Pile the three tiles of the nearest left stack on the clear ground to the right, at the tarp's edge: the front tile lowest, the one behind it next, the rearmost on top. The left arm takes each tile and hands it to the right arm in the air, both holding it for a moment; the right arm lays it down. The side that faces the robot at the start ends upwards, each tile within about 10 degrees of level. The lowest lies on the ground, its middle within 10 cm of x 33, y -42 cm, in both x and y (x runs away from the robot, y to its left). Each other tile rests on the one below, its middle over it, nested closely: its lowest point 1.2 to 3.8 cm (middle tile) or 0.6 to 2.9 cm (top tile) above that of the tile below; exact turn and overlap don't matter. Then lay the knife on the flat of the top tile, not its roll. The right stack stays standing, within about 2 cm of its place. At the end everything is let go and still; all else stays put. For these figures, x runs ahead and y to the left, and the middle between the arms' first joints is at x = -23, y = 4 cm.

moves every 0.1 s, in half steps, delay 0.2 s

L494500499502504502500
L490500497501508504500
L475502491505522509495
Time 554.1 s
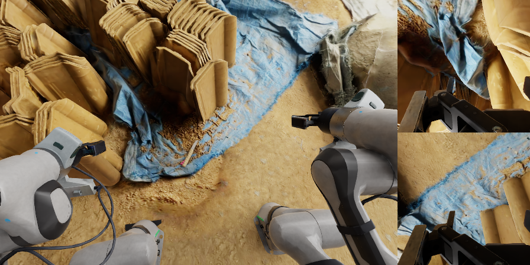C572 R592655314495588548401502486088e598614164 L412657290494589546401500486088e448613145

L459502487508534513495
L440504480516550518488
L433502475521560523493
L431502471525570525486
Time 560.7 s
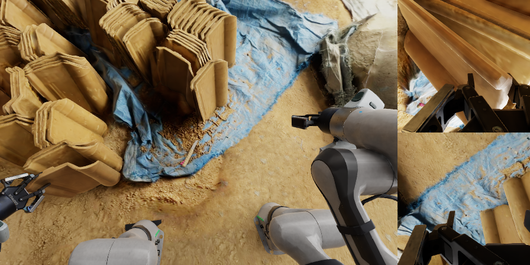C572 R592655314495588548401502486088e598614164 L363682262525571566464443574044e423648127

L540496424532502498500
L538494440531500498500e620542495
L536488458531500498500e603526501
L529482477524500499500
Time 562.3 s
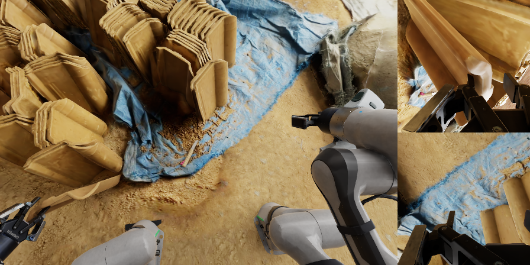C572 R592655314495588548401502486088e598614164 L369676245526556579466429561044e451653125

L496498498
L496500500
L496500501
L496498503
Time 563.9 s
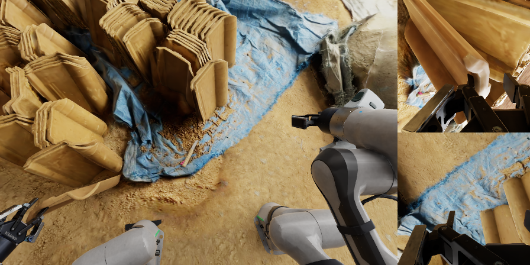C572 R592655314495588548401502486088e598614164 L369676245525556579464429561044e451648126

L466538514417494488500
L467542510415498487500
L471544504417498488500
L478542497423500488500
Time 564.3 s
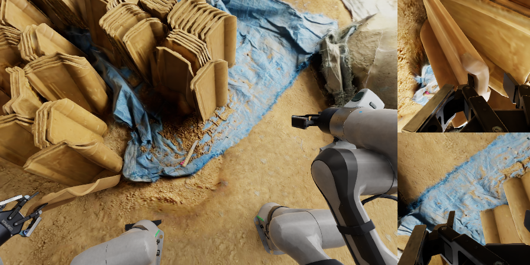C572 R592655314495588548401502486088e598614164 L367677249527572564458449575044e442634131

L483536492431500489500
L488528486444500493500
L490518481456500495500
L493510477470498494500
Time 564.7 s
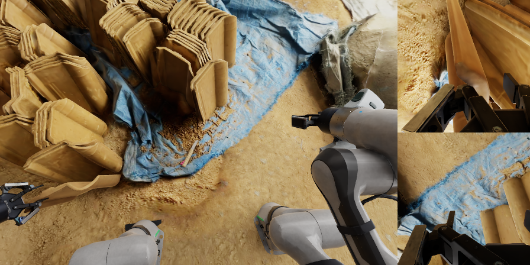C572 R592655314495588548401502486088e598614164 L364683254531589535457480588044e429613145

L496506471480496496500
L496502471486496496460
L498502471490496497460
L498502471490496497460
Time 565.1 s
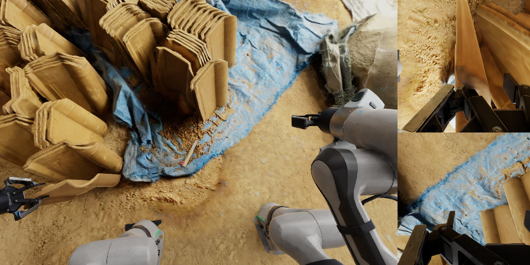C572 R592655314495588548401502486088e598614164 L364684254532591526458489590042e426607151

L495502475492498497476
L497500479494500499486
L500500500500500500490
L500500500500500500490
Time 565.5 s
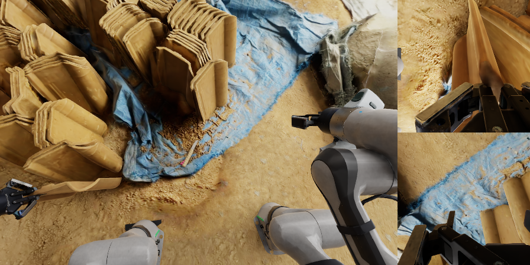C572 R592655314495588548401502486088e598614164 L363683253532591526456490589010e426607152

L500500502500500500490
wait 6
R494498499498504502500 L503498504
R490498501496506503500 L507496507498500504490
R472494500491516507500 L516490514495500507490
R456492500484524512500 L527484524493500511490
R432484499478536517492 L544476536488500519490
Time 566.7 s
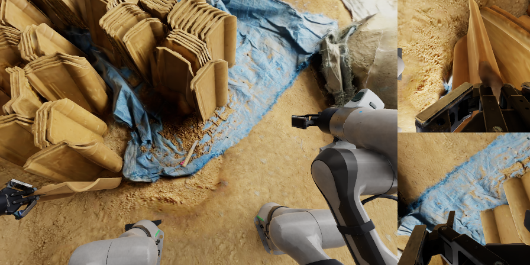C572 R591655314495588548401501487088e597613164 L363683253532591525456491589009e426607152

R417476504471544521492 L557472543483498522491
R403470506465552526488 L568468549480498528491
R394468509460558527495 L574466552480498530491
R392468513458562529490 L578466552480498530491
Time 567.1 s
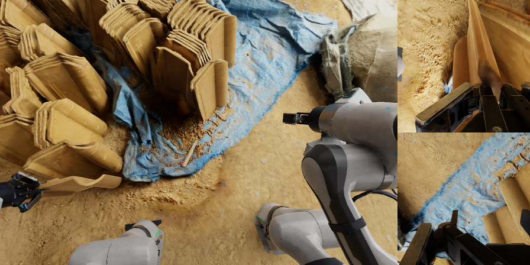C572 R580654312494592539401491506080e595609168 L370680259523596517458494590009e428605154

R391468517456564531494 L578466552480498530491
R389468516456566531489 L573458547483498526491
R389466514456566531494 L571450543485498522491
R387466514456566531490 L566432537490500517491
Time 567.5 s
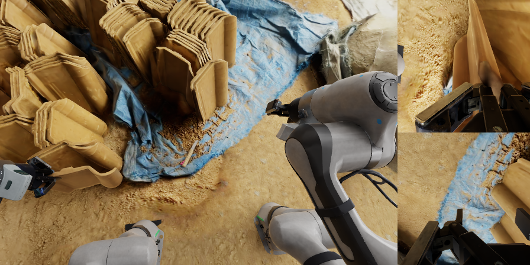C572 R564651312489597523410480539070e590601179 L381675268509599506459498591009e432602158

R386464512456566531495 L562412532493500511491
R386464510456564531490 L561384528
R386464510458564531495 L557356527502502500491
R386462510458564531490 L562344532506502497491
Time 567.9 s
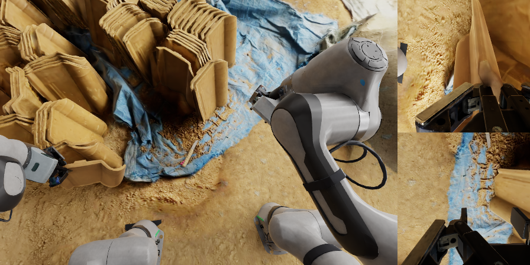C572 R547648313478597508431479569060e586594190 L391671272500600498460502591009e433599161

R386462508458564531494 L572344535509504495491
R390464506458560529490 L592364542509506495491
R396466507460558527494 L609384548507508493491
R413468505467548522493 L634412555507508493491
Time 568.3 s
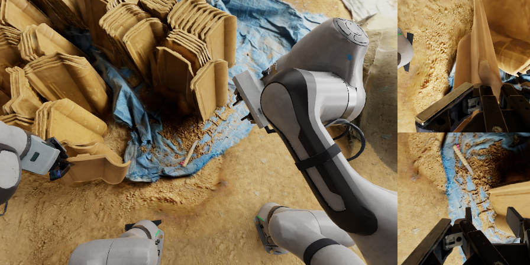C572 R530645313464593499460485590049e584591198 L401657276501600499462502593009e433598163

R427472505471542519500 L650430561505510491491
R449474506478530515500 L663442565505510491491
R463478507484522512500 L669448568507512489491
R477482509491514507500 L668450572509512489491
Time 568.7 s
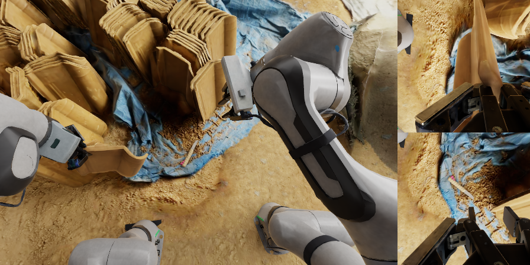C572 R519642313454589495481496598042e583590202 L421652284504600498468503595009e432596167

R485484508493510505500 L668450578511512489491
R487486508496508503500 L667448579512512487491
R489486509496506503500 L669446580512510487491
R489486509498506502500 L671444580510510485491
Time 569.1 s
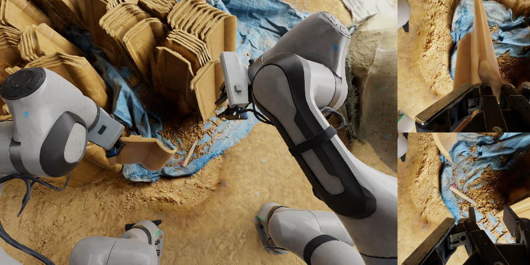C572 R517642313452587494485499599042e582590202 L447653292507600498476503597009e432593175

R489486509 L673444580510510485491
R491488507 L666442577510510485491
R493492505 L656442574510508485491
R498496502 L633440565510506487491
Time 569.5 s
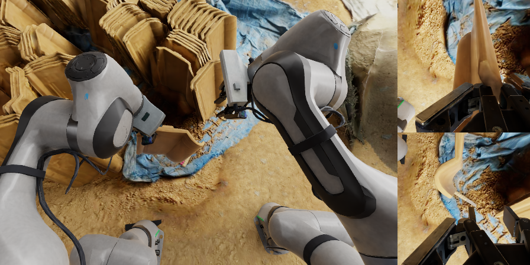C572 R516641314451587495487499599042e582590203 L472655302510599499483503599009e435589186

L612438558508504487491
L579434544508502487491
R500500496 L556432535508500487491
R500500496 L533430524510498487491
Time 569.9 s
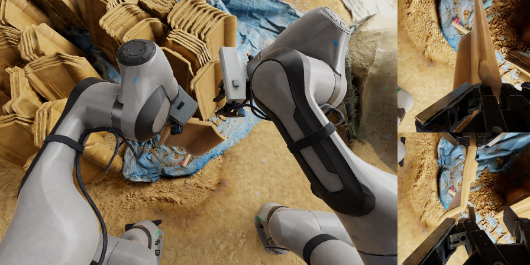C572 R515640315451587495488499599042e582590203 L489656309512599498488503599009e438587196

R500500496 L520430517509496489491
L515430510509496489491
L513430508509496489491
L513432508509496489491
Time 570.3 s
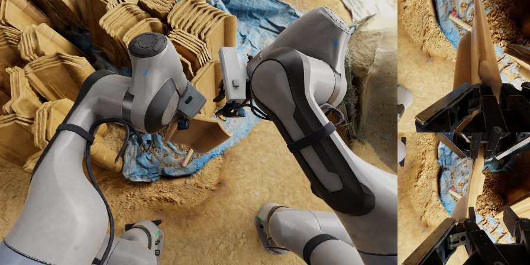C572 R515640314451587494488500599042e582590203 L492656311513599498489503599009e439587200

L513432508509496489491
L509438505507496491491
L504452499505496493491
L495474491
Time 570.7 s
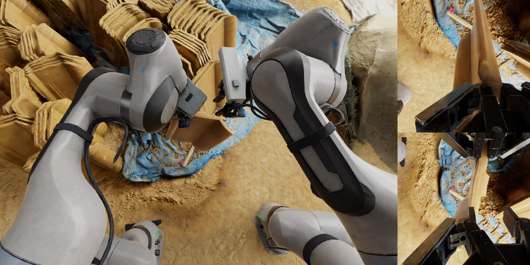C572 R515640314451587494488500599042e582590203 L493652312515599501489501599009e439587200

L492494487
L493508489
L497514494
L500514498
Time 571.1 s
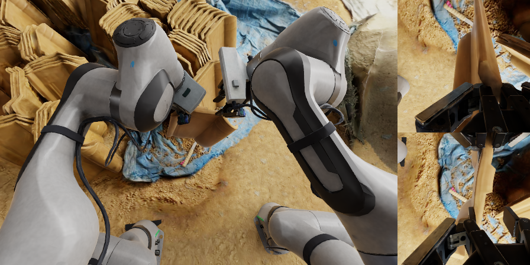C572 R515640314451587494488500599042e582590203 L493646312517598502487500599009e438587199

L502510500
L504506502
L503500504
L503498506
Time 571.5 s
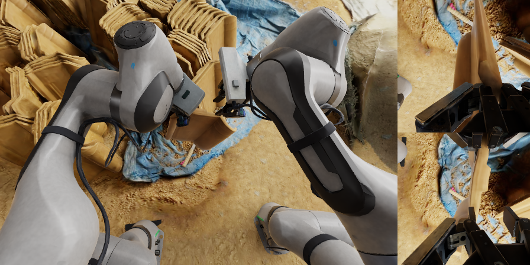C572 R515640314451587494488500599042e582590203 L493648311517599501487501599009e438587198

L503498506
L501498504
hold
hold
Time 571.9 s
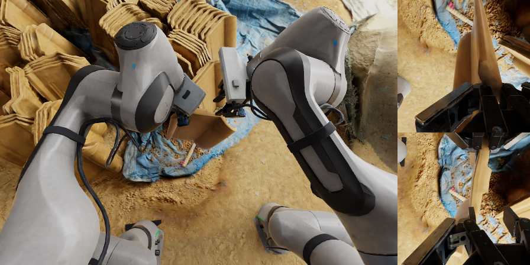C572 R515640314451587494488500599042e582590203 L493647312517598502487500599009e438587198

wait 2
R497506494500506500500
R491512491500512500500
R482530484500522500500
R472548478502530500500
R470562480504528500500
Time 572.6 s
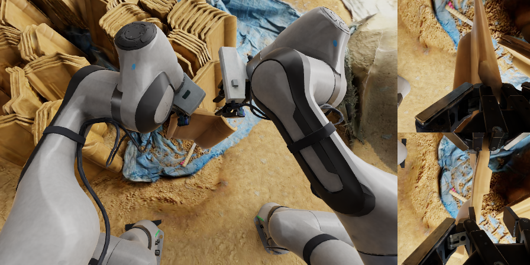C572 R514640314450587494491501600042e581590202 L493647312517598502487500599009e438587198

R474568483504522499500
R483558488504514499500
R490546497504510499500
R496530501504506500500
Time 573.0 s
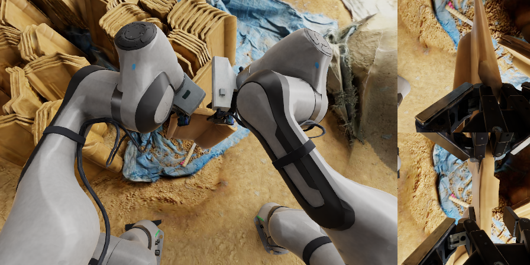C572 R509647311450587499500502600042e580591199 L493647312517598502487500599009e438587198

R500522502504506500500
R500516502504504500500
R500512502504504500500
R500512502504504500460
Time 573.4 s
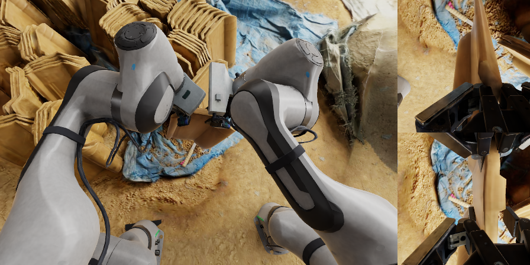C572 R509650311451587499502502600042e580592198 L493647312517598502487500599009e438587198

R500512502504504500460
R500512502504504500460
R500510500504504500473
R502508500504502500488
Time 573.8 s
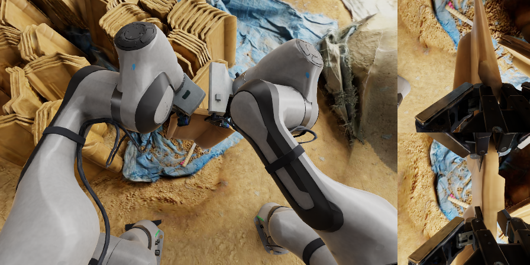C572 R508651311450587500502502600011e580592197 L493647312518598502487500599009e438587198

R504504500502502500491 L500500496
R504500500502502498491
R504500502502500498491
R502500502
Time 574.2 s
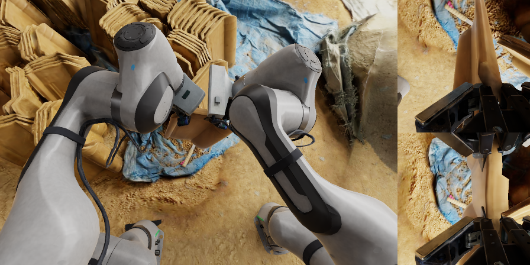C572 R508652311450587501504500600009e580592196 L493648312518598502487500599009e438587198

R501500504
R501500504
R501500504
R501498504
R503496504
R503492504
R506486503
R506482503
R506478503
R506478503
R505478505
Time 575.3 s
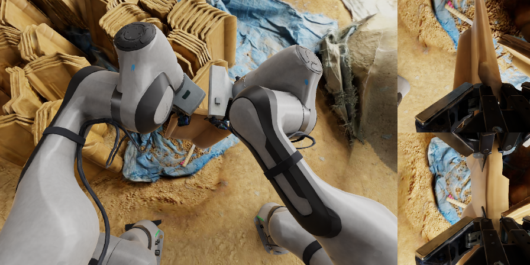C572 R508651311450587502504500600009e580592196 L493647312518598503487500599009e438587198

R505478505 L498504500
R505480505 L498504500
R505480505 L498506500
R505480505 L498506500
R505480505 L498506500
R505480505 L498506500
R505482505 L498506500
R505484505 L498510500
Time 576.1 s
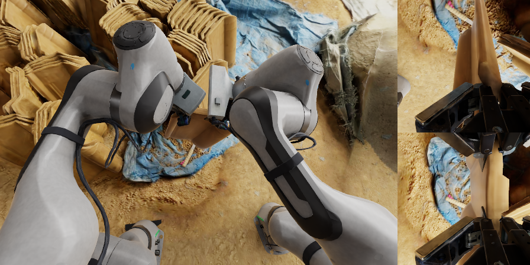C572 R508650311451587503504499600009e580593195 L494646312518598503487500599009e438587198

R503488504 L496512500
R501490504 L494514501
R499490506 L492514501
R499490506 L492514501
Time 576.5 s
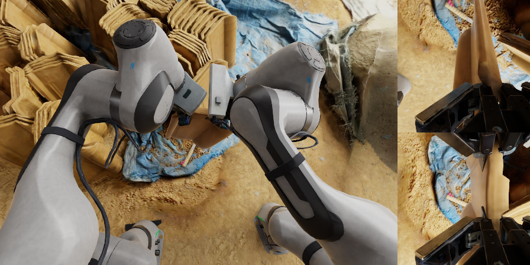C572 R509649310452587502503499600009e580593195 L494646311518598503488500599009e438587198

R499492506 L492514501
R499492506 L492514501
R499492506 L492514501
R500494504 L494514501
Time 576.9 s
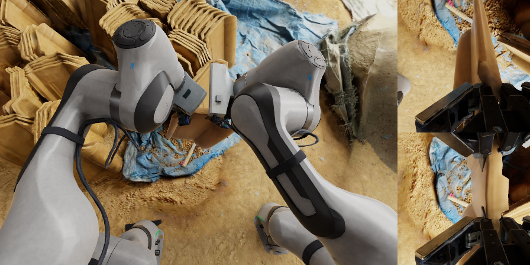C572 R509649311451587501503500600009e580592196 L494646312518598503487500599009e438587198

R500494504 L494512501
R501494504 L496510501
R501494504 L496508501
R501496504 L496508503
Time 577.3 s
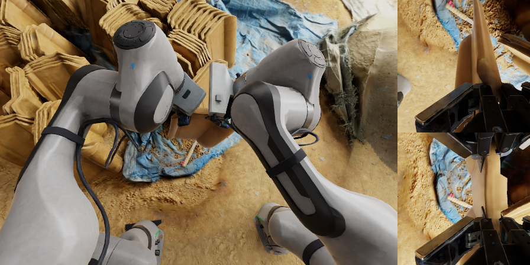C572 R509649311451587501503501600009e580592196 L494646311518598502487500599009e438587198

R501496504 L496506503
R502496502 L498506504
R502496502 L498506504
R502496502 L498506504
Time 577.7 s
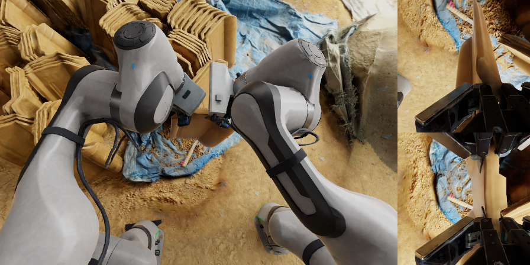C572 R509649311451587501503500600009e580592196 L494647311518598502487500599009e438587198

R502496502 L498506504
R502496502 L498506504
R502496502 L498506504
R502496502 L498506504
R502496502 L498506504
R502496502 L498506504502500502539
R502496502 L498506504502500502539
R502496502 L498506504502500502539
R492496499 L502504502502502502526
R485496492 L506502501502502500512
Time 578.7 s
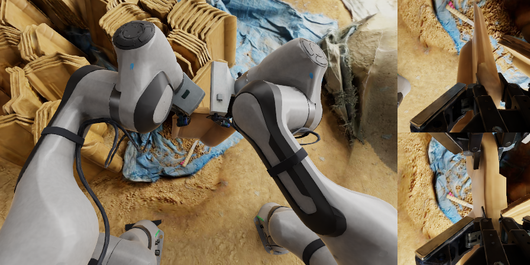C572 R511649312451587502504500600009e580592197 L492647312517598502486500599036e438587198

R481498490 L508500499
R479498489 L508500499
R479498489 L508500501
R481496490 L508500501
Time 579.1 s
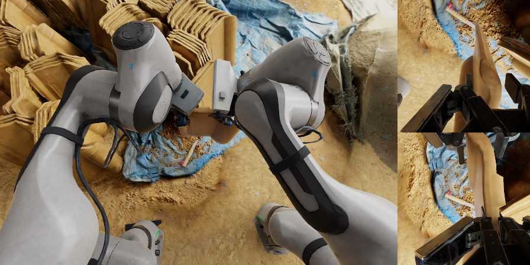C572 R511649312452587502504500600009e580592197 L492647312517599502487500599048e438587198

R485496492 L506500501
R490494497 L504500502
R496494500
R500496502 L500492502
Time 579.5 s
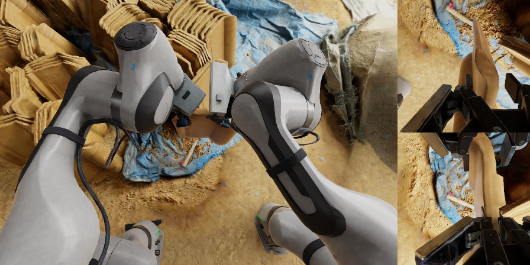C572 R509649311451587501503500600009e580592197 L493647311517598502488500599048e438587198

R502496500 L498484502
R504498500 L496464500
L494442499
R510498501500498500491 L472426495498498500509
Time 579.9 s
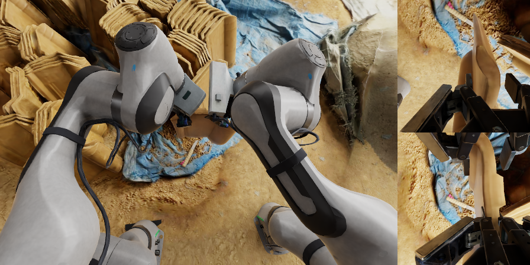C572 R509648311451587502503500600009e580592197 L493647312517598503488499599048e438587198

R516500502500496500491 L453418490494496497509
R535500506500486498491 L414434481493492495506
R553502511500476496491 L384454475491490493500
R582506518501462494491 L349484467489486489500
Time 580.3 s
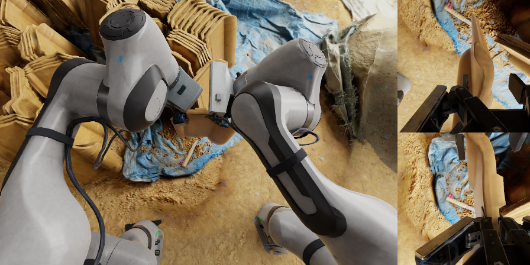C572 R509648311450587502503500600009e580592197 L490639311518598504487498599057e437587196

R606510525499452490491 L326508458490484487500
R630514537498438486491 L315528449490482483500
R645518546498430484491 L314536440490482481500
R654518556496422483491 L318538437490482481494
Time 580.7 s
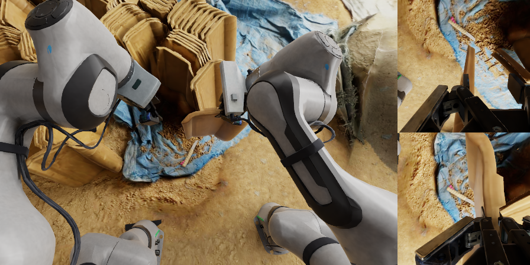C572 R521648313453588496485497599009e582591201 L464636309523597502478503598055e433588190

R656520560496418483491 L322536439490482481494
R653518564496416483491 L324532442490482481492
R651518565496414483491 L323532446490484483500
R646516571498414486491 L321530449490484483500
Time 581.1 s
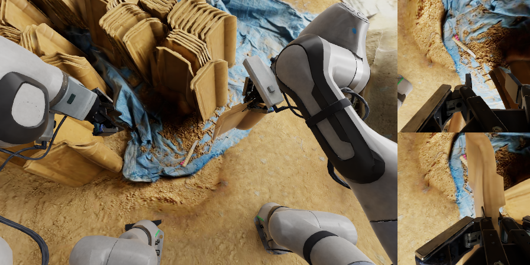C572 R544650320463591483451497587009e585588213 L435642302532595501469509595049e429590183

R644514573500414486491 L321530451490484483500
R643514580502414486491 L318530455488482484500
R641514582502412486491 L313530460486482484500
R640514586502412486491 L312528468484484486494
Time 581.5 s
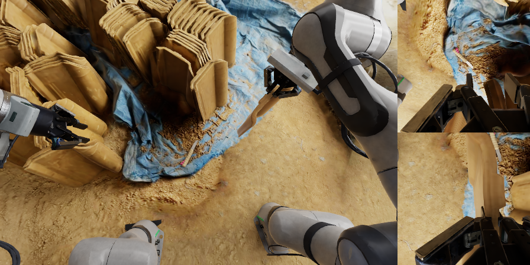C572 R566651332477594476422496562009e588587229 L408648293541591503462514592047e427591183

R638512588502412486491 L312526474483484488494
R640512592501412488491 L327530480485486490494
R640514592501412488491 L344534488485488490500
R642514592502412486491 L376540494489492491500
